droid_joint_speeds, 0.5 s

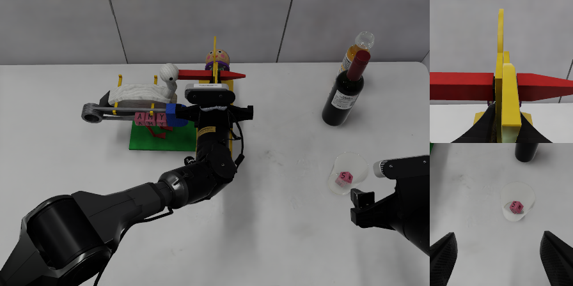R joints 10 49 -43 -3 50 1, 233 -277 255, 64 10 -76, 15 -99 0, 69. L joints -52 122 -84 -77 -50 56, 471 -12 210, 97 -2 -25, -2 -100 0, 8. Camera -1 -13 879, 46 0 -89, 0 -100 0

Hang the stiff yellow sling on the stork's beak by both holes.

[0.00, 0.00, 0.00, 0.00, 0.00, 0.00, 0.30, -0.01, 0.03, 0.01, 0.01, -0.01, -0.04, 1.00]
